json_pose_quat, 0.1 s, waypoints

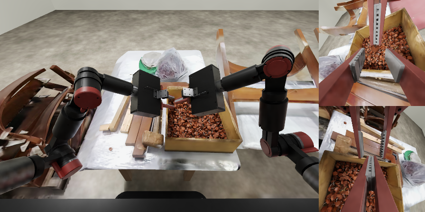R 472 -71 212, 33 64 -69, 90 0 43, 0. L 477 -41 202, 27 -76 -59, -91 0 -42, 32. Base. Head 0 47. Camera 104 -1 580, 68 1 -73, 0 -100 -1
{"right": {"position": [0.472, -0.071, 0.212], "rotation": [0.087, -0.594, -0.702, -0.382], "gripper": 0.000}, "left": {"position": [0.477, -0.041, 0.202], "rotation": [0.151, 0.564, -0.691, 0.427], "gripper": 0.032}, "base": [0.000, 0.000, 0.000], "head": [0.000, 0.819]}

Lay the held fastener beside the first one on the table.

{"right": {"position": [0.472, -0.071, 0.213], "rotation": [0.088, -0.593, -0.703, -0.383]}, "left": {"position": [0.478, -0.044, 0.201], "rotation": [0.153, 0.562, -0.690, 0.430]}, "head": [0.000, 0.814]}
